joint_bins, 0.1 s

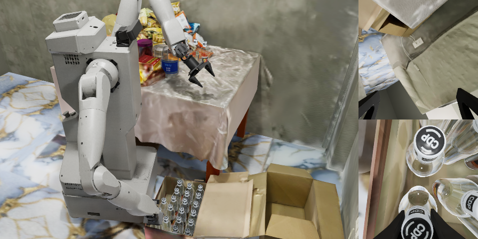R joints -13 -56 76 78 -3 1 26, 257 -301 158, -1 41 -91, 100 1 -1, 30. L joints -16 165 19 -136 -57 7 18, 504 74 878, 71 -32 -62, 66 60 45, 88. Camera 525 -1473 1678, -9 82 -56, 99 11 0

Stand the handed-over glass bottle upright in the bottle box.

128 128 128 128 128 129 128 126 128 128 128 128 129 128 129 254
